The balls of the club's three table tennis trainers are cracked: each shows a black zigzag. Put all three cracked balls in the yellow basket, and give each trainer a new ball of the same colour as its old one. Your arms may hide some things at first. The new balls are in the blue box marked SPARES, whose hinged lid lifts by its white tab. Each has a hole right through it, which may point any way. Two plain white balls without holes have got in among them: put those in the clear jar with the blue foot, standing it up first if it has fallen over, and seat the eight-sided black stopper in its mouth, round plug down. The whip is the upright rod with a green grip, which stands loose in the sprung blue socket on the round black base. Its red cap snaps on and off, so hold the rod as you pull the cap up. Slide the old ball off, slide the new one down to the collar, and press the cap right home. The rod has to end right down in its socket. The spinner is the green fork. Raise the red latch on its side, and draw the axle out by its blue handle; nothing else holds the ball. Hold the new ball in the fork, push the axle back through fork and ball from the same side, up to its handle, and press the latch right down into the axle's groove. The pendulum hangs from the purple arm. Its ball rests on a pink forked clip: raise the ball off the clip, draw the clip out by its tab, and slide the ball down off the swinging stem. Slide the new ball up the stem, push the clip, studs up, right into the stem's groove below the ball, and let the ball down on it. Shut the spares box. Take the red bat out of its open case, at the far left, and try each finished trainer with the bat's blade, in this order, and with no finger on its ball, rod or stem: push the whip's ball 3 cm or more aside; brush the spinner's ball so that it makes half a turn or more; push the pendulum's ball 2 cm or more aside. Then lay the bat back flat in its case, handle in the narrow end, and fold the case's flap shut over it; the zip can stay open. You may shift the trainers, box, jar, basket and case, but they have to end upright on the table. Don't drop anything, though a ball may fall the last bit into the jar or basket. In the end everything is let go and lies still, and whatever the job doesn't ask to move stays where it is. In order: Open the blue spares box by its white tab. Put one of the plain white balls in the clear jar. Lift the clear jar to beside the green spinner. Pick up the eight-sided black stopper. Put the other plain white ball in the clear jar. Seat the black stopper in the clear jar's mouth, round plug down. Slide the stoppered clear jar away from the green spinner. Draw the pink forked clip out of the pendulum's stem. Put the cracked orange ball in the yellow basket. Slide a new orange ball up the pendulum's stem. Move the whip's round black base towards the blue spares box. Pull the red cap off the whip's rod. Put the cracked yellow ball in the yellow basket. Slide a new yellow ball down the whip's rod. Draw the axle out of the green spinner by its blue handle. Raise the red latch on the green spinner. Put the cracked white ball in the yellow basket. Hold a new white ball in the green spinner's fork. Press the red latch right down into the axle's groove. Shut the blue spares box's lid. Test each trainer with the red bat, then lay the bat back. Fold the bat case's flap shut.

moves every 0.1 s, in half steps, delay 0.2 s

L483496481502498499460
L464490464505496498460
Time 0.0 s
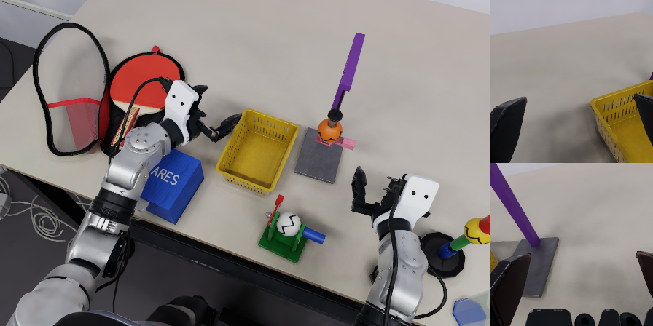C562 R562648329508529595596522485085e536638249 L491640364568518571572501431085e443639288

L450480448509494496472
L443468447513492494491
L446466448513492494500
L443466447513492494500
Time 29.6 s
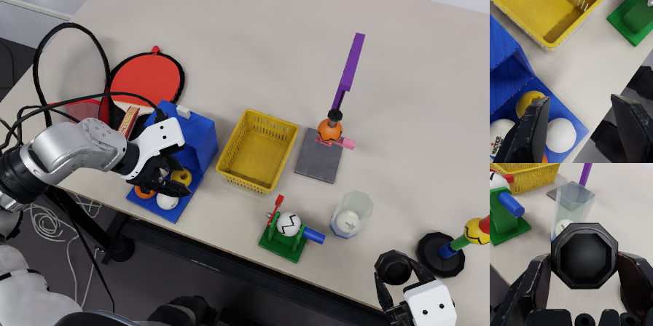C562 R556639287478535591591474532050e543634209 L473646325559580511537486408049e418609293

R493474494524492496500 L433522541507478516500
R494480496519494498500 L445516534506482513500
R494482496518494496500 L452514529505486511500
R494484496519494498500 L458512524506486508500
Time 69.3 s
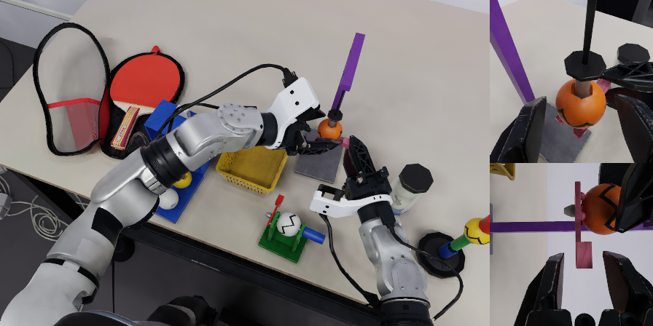C562 R544632336481500598500400500031e549625248 L537628340588538527530498405054e460615303

R496500502499498498469 L501502502501500502480
R496500502499498498483 L502502499501500502488
R495498502499498498490 L500502500501500502495
R495500502499498498490 L500502500501500502495
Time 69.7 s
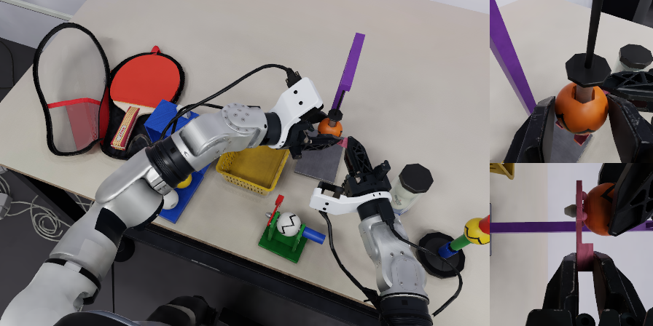C562 R544632337481500598500400500012e548625249 L537629341588538527530498405040e461615303

R496500502500498500490 L501502497501502502495
L500502500501500502505
hold
hold
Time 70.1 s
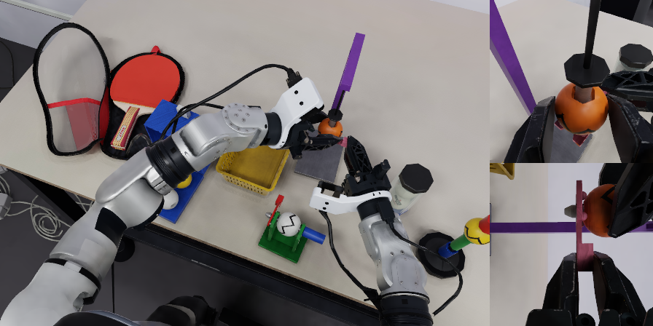C562 R544632337480500598500400500012e548625249 L537629341588538527530499405040e461615303

hold
L500494500
L500486500
L500480500
L502474499
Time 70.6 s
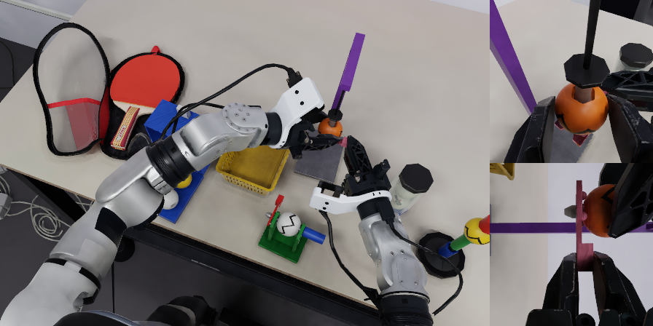C562 R543632337480500598500400500012e548625249 L537629341587540527530499405040e461614303

R507500497 L502476499
R515500493 L502482499
R524500489 L502486499
R534500487 L502486499
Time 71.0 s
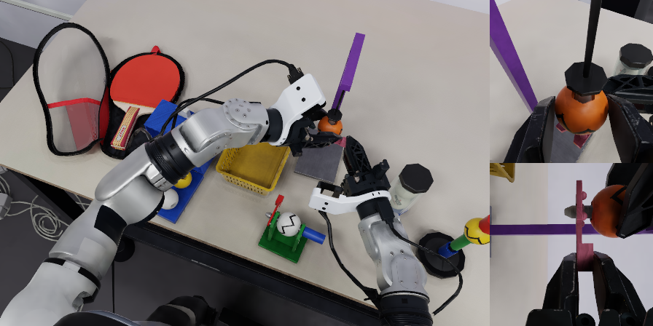C562 R543632337479500598500400500012e549625249 L537627340587541527530499405040e461613303

R535500486 L501486502
R534500487 L501488502
R527496481 L501490502
R523492474 L501494502
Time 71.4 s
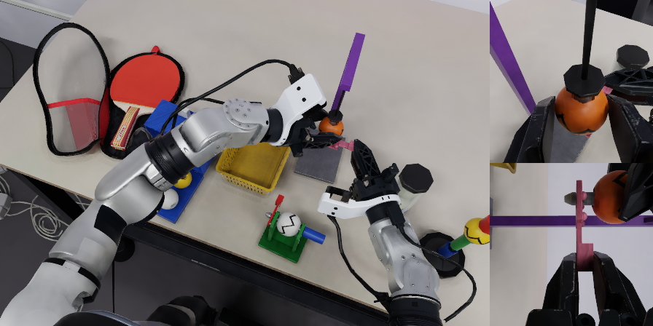C562 R547632335478500598499400500012e550624247 L537626340588540527530499405040e461613303

R520486467
R516482468
R514480474
R512482479
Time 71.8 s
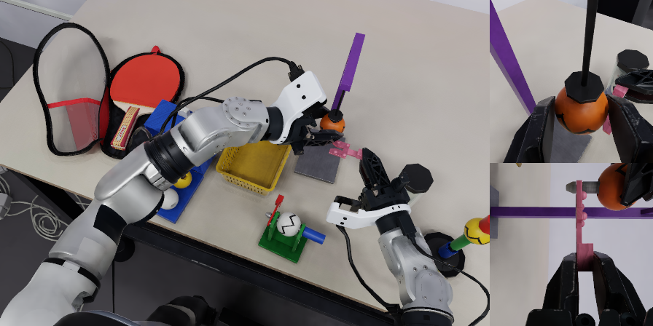C562 R549631330478502598498400501012e552623244 L537625340588539527530499405040e461612304

R511488486
R513490485
R515490484
R516488482
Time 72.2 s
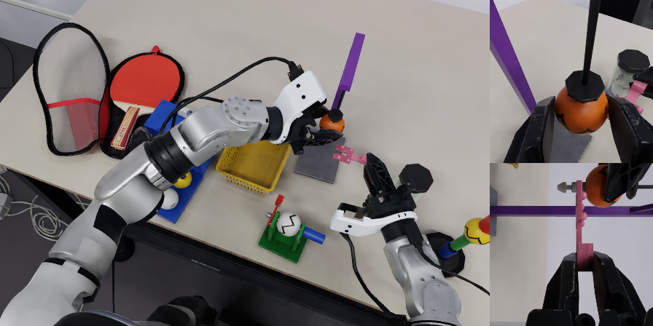C562 R549629327477501597498400501012e553623240 L537625341588539528530499405040e461612304

R514488483
R513490485
R514492492
R512494497
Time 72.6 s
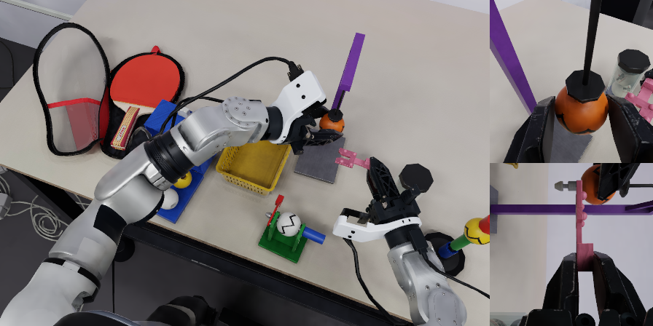C562 R550628324478501597498400501012e554622238 L537625341588539528530499405040e461612304

R512496497
R512496497
R512496497
R510498498
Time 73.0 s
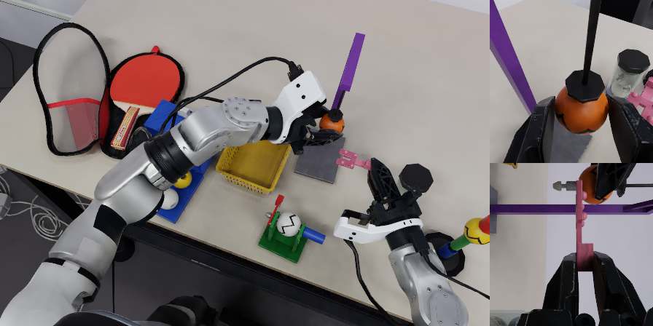C562 R550628324478501598499400500012e554622237 L537625341588539527530499405040e461612304

R506500499
hold
hold
hold
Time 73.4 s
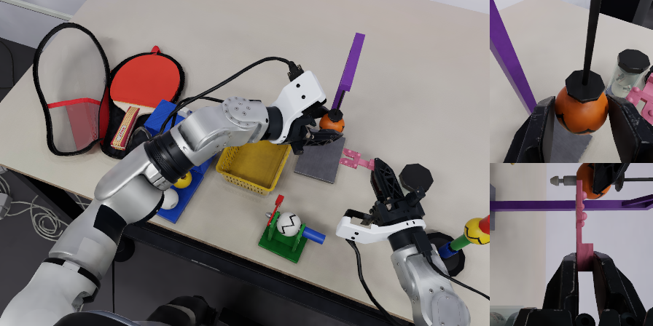C562 R551627324479500598500400500012e554622237 L537625341588539527530499405040e461613303

L500514500
L500530500
L500552500
L499566498
L501570497
L502570499
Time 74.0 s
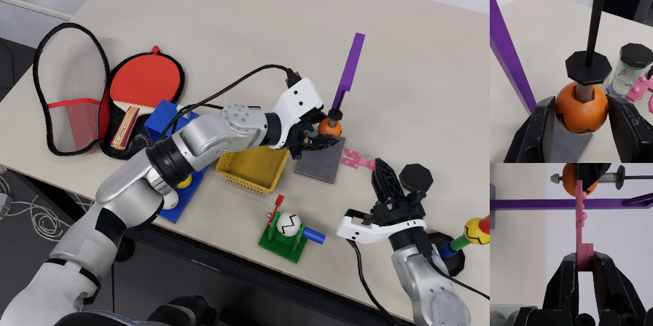C562 R552627324479500598499400500012e554622237 L537632341588539527530498405040e461616302

L496564500502502505500
L488558503504504509500
L468540506505508522500
L449526508509510533500
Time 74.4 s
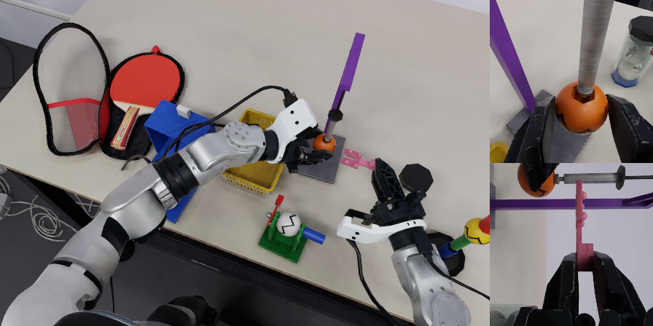C562 R552627324479500598499400500012e554622237 L536642341588540527530499405040e460620301

L433514508509512544500
L434506504508514547500
L429506504507514549500
L426510505507514549500
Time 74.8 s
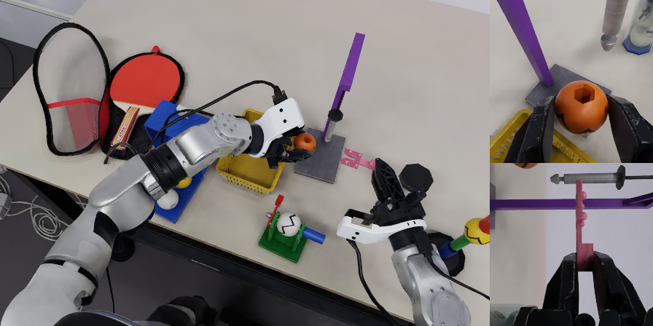C562 R552627324479500598499400500012e554622237 L526644343580555525523510403040e457616303

L429518508507512545500
L436526509507510541500
L457538506504506529500
L473542503504504518500
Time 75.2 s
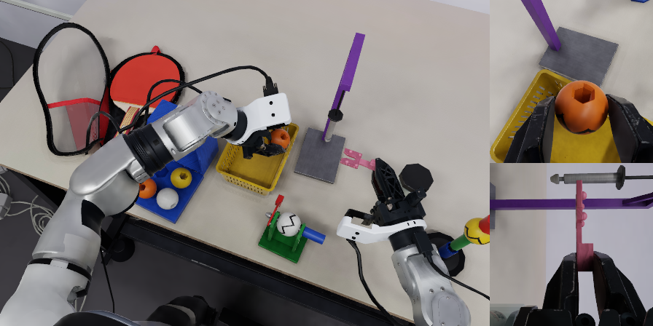C562 R552627324479500598499400500012e554622237 L515645345565573521512518402040e454610305

L486542504501502508500
L491538504
L493530503
L495526502
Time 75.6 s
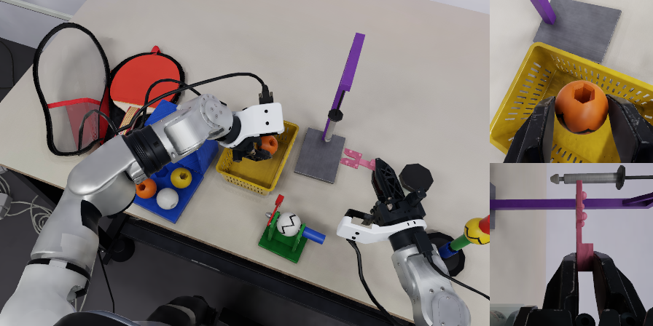C562 R552627324479500598500400500012e554622237 L512651345561577520508520402040e453611305

L495524502
L495524504
L495524504
L495522502
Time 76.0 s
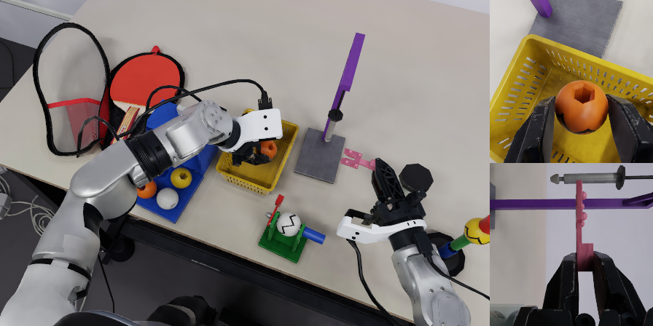C562 R552627324479500598500400500012e554622237 L512654345561577520508520402040e453613305

L495516502502498504514
L495512502500498504513
L495510502500498504509
L495510502
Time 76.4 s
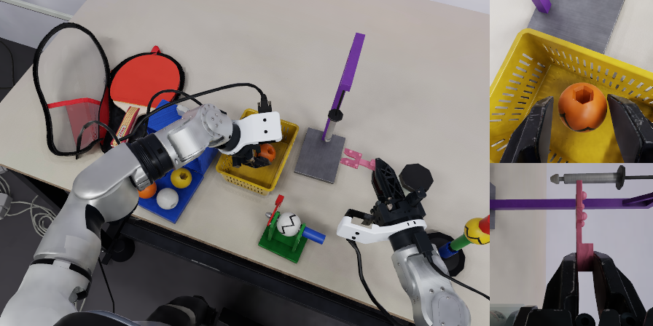C562 R552627324479500598500400500012e554622237 L512656345561577521508520402051e453614304

L495506502
L495506502
L497504499
L498504501
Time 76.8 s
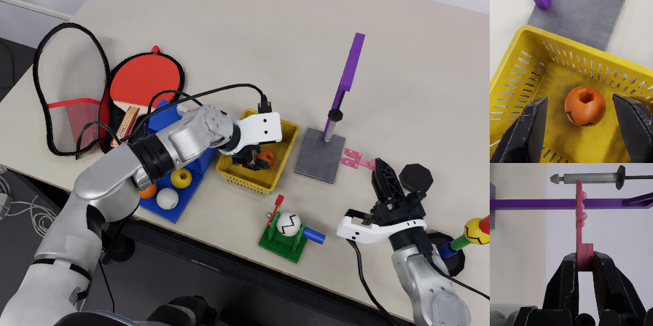C562 R552627324479500598500400500012e554622237 L512656345560577521508520402052e454614304

hold
hold
hold
hold
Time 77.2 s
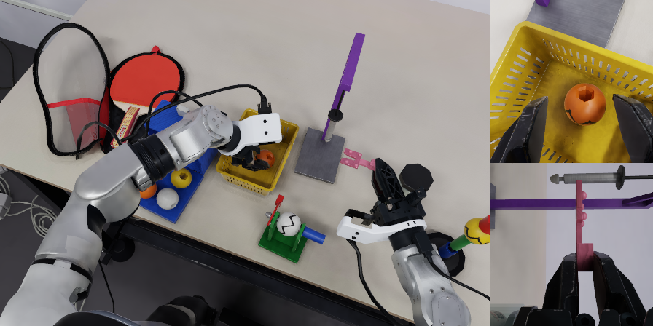C562 R552627324479500598500400500012e554622237 L511657345559578521509520402052e453614304

L499474498499502494500
L499448498499502489500
L484422485495504480500
L474412472494504476500
L456426461493504475500
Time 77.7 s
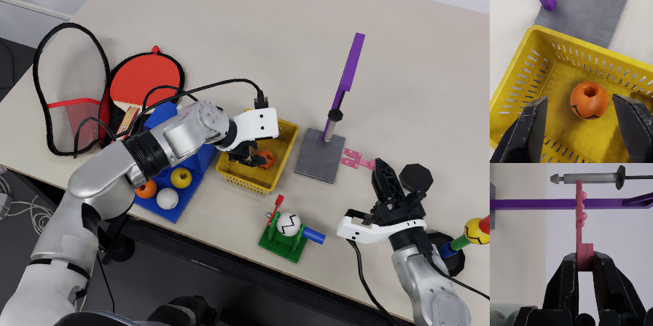C562 R552627324479500598500400500012e554622237 L510651345562575521509520402052e449612305

L453448449494506476500
L450460448495506478500
L453456449496506477500
L449456451496506477500
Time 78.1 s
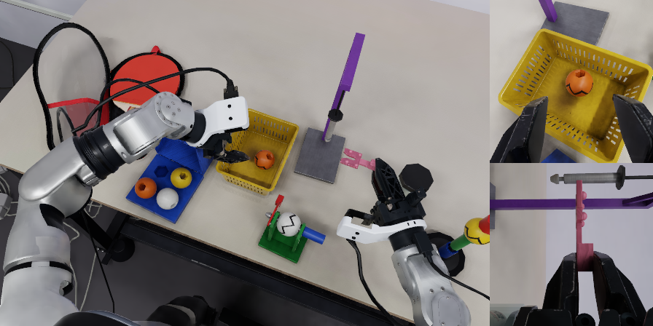C562 R552627324479500598500400500012e554622237 L499642340571568518510516402052e435610302

L449454451498506477500
L448456453498506477500
L446456454498506477500
L447460460498506477500
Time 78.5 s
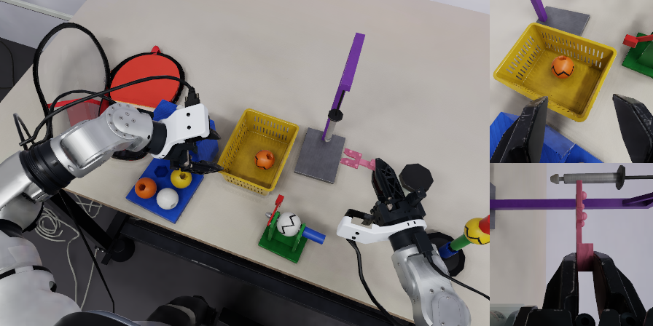C562 R552627324479500598500400500012e554622237 L488637332577562516510512401052e421609295

L443474471499504474500
L438486484498502472500
L445492494502500475500
L444498508502496475500
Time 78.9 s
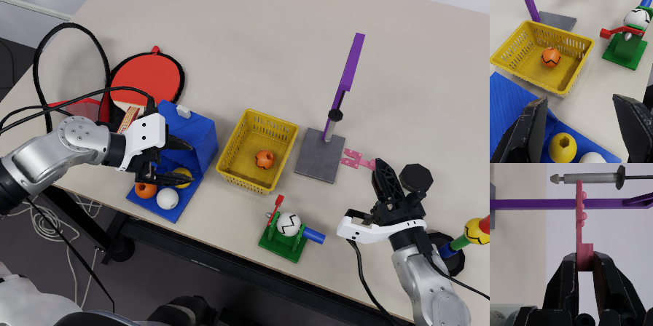C562 R552627324479500598500400500012e554622237 L477636325584553511510506401052e412606286

L440510514500496476500
L430520521500494476500
L431528518501492478500
L430536514500488480500
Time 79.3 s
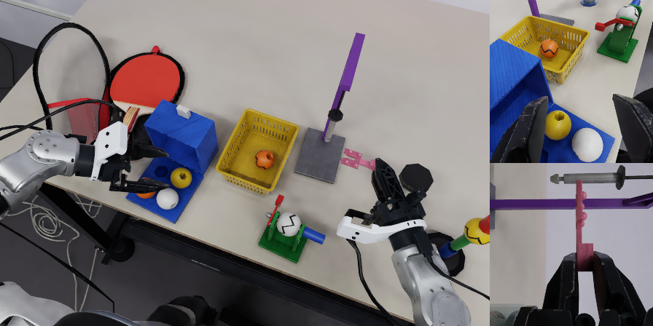C562 R552627324479500598500400500012e554622237 L467639326590542512512503401052e408607281

L431538512499488483500e499552483
L435542507499484483500e502554479
L442544502499482487500
L448540497500484491500
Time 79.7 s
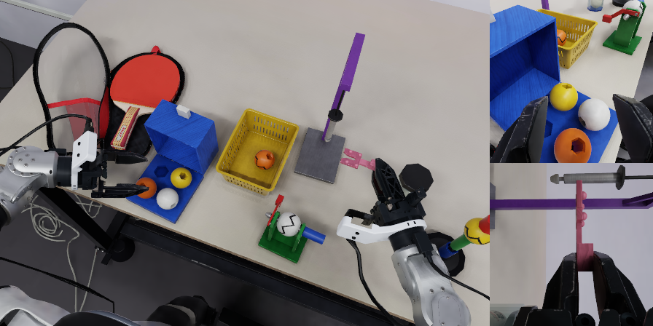C562 R552627324479500598500400500012e554622237 L457647328594531517518499402052e408615279

L457532498499486494500
L469522499500488496500
L471518498498490496500
L474518496498490496500
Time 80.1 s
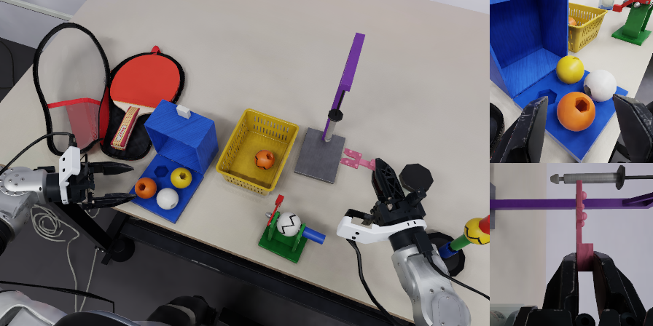C562 R552627324479500598500400500012e554622237 L451654327593526524525498403052e409622277

L474518496498490496500
L477516497498492496500
L479514497498492496500
L479514497497492499500
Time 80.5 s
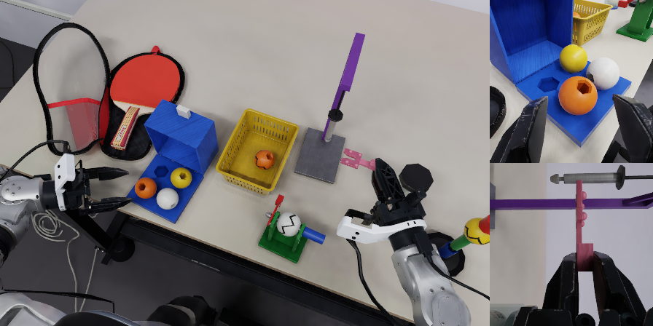C562 R552627324479500598500400500012e554622237 L449656327593524527528497404052e410625276

L479512497497492499500
L479512497497494499500
L483508497497494499500
L486504498
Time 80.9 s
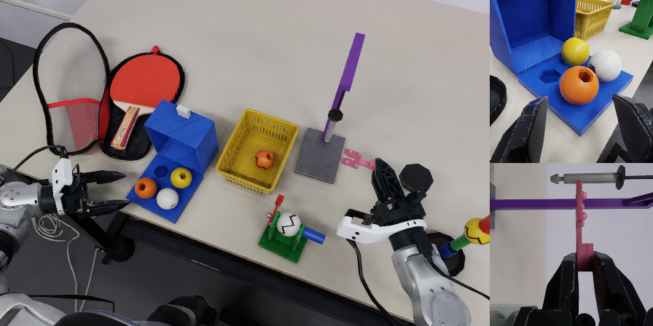C562 R552627324479500598500400500012e554622237 L447659326593523529530495405052e411626275

L488500499
L490500498
L490500498
L490500498
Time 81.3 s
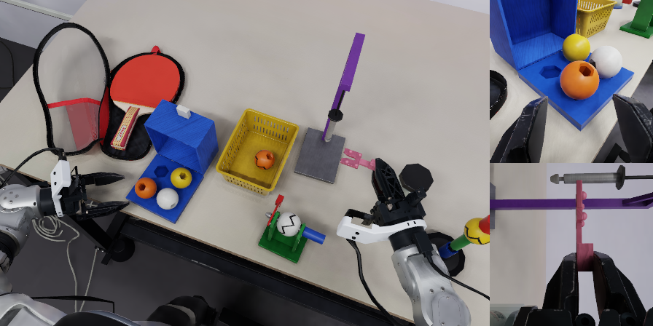C562 R552627324479500598500400500012e554622237 L447659326593523529531495405052e411627275

L493500499
L496500500
L496500500
hold
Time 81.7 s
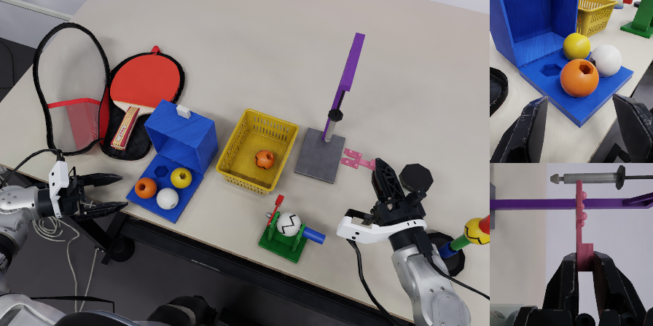C562 R552627324479500598500400500012e554622237 L446659326593523530532495405052e411627275

hold
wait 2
L510504502
L520506506
L534510507
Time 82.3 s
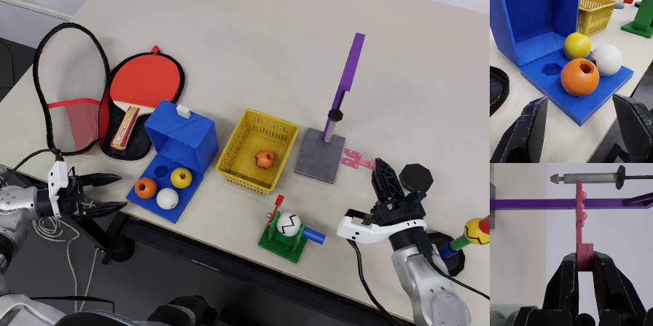C562 R552627324479500598500400500012e554622237 L445659326592523531533495406052e411627275

L541514503
L535514499
L530512499
L527510501
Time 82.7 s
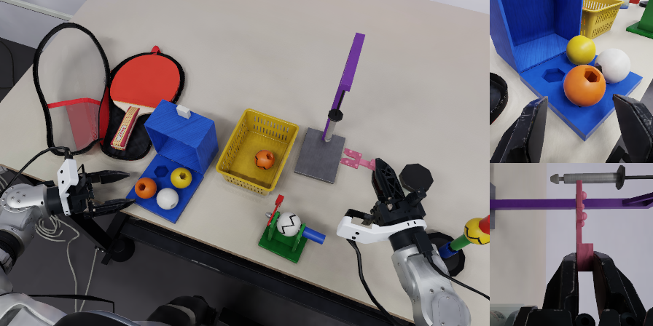C562 R552627324479500598500400500012e554622237 L450660328592523532534496406052e412627276

L527508501
L524508500
L524508500
L524508500
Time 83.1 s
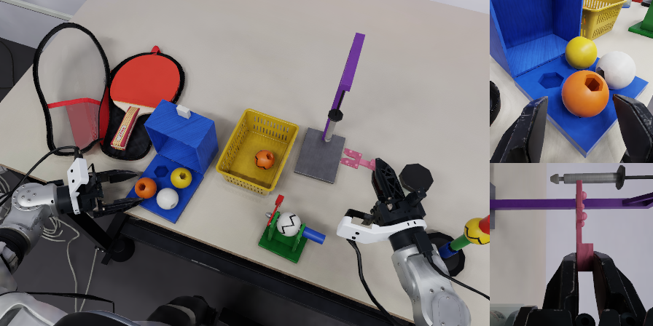C562 R552627324479500598500400500012e554622237 L453661329592523532534496406052e413628276

L522508499
L516506497499504498494
L514504496499504498494
L509504496500502500488
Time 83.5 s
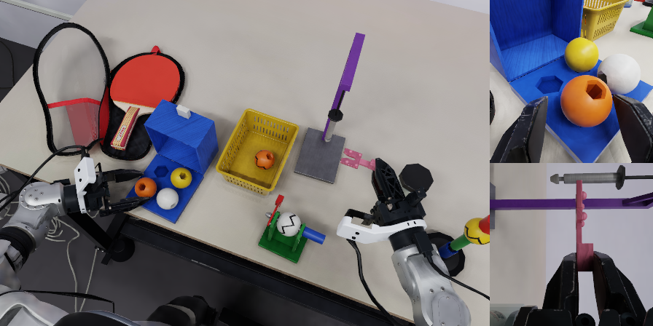C562 R552627324479500598500400500012e554622237 L455661330592523532533496406050e413629277

L507504497498502501488
L507504497498502501488
L506502499498502501488
L504502498500502500494
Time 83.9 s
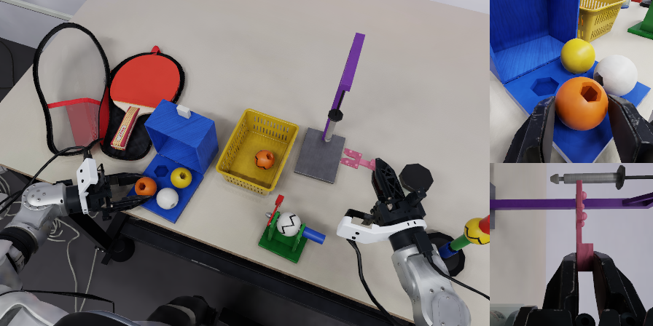C562 R552627324479500598500400500012e554622237 L456662329592523531532495406040e414629277

L504502498500500500494
L504502498500500500494
L504502498500500500504
L501502497
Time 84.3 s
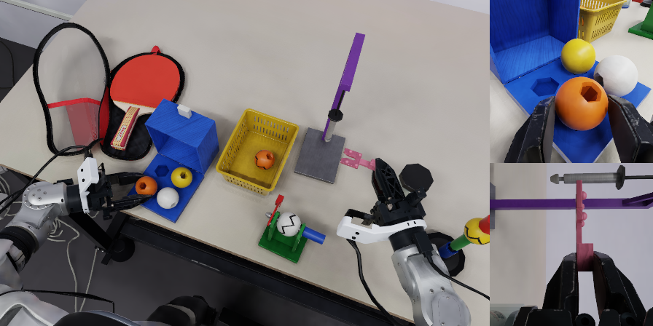C562 R552627324479500598500400500012e554622237 L456662329592523531533496406039e414629277

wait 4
L501488497
L500472496499502498500
L497448475502506490500
L493428461507508481500
